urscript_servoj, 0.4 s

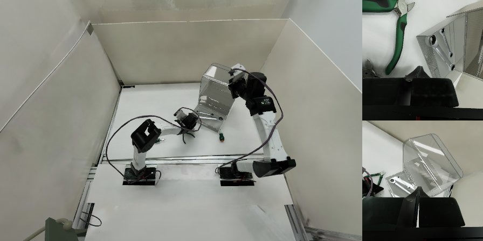R joints 8 75 94 -40 -11 -21, 369 -233 392, 88 31 -35, 42 -87 27, 0. L joints -51 112 68 -5 -25 -85, 345 -48 50, 71 -18 -68, 44 -65 62, 0. Camera -182 20 954, 52 2 -85, 0 -100 -2
servoj([0.1315, 1.3042, 1.6359, -0.7052, -0.1904, -0.3675]) # right
rq_move(255) # right
servoj([-0.8919, 1.9634, 1.1821, -0.0879, -0.4419, -1.4887]) # left
rq_move(255) # left

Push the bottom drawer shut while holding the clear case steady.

servoj([0.1320, 1.3021, 1.6388, -0.7003, -0.1816, -0.3579]) # right
servoj([-0.8923, 1.9675, 1.1846, -0.0925, -0.4452, -1.4866]) # left
